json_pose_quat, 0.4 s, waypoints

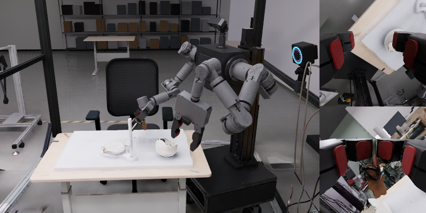R 550 30 221, 39 90 21, 67 -13 -73, 2. L 366 290 186, -1 -38 -92, 47 -82 33, 106. Camera 989 1614 912, -32 -88 -34, -94 34 0
{"right": {"position": [0.550, 0.030, 0.221], "rotation": [0.652, -0.622, -0.100, -0.421], "gripper": 0.002}, "left": {"position": [0.366, 0.290, 0.186], "rotation": [0.187, 0.952, 0.239, -0.052], "gripper": 0.106}}

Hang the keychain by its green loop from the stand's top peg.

{"right": {"position": [0.551, 0.035, 0.222], "rotation": [0.651, -0.623, -0.101, -0.422], "gripper": 0.000}, "left": {"position": [0.364, 0.292, 0.184], "rotation": [0.188, 0.952, 0.237, -0.053]}}
